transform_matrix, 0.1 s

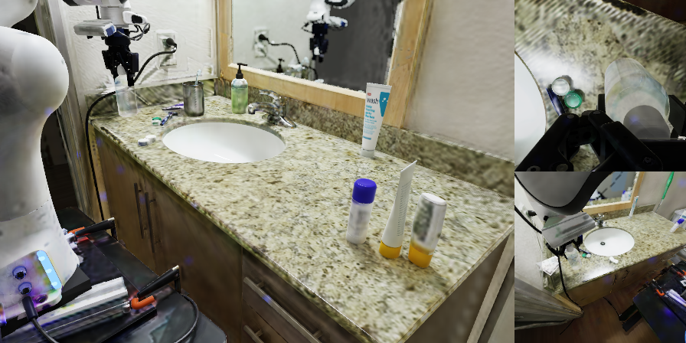R 479 515 131, 0 -1 -100, -20 98 -2, 60. Camera -92 -580 377, 67 60 -43, 67 -74 2
matrix: -0.979 -0.203 0.002 0.479 -0.203 0.979 -0.015 0.515 0.001 -0.015 -1.000 0.131; gripper: 0.060

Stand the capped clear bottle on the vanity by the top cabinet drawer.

matrix: -0.981 -0.195 -0.004 0.478 -0.195 0.981 0.000 0.475 0.004 0.001 -1.000 0.174; gripper: 0.021
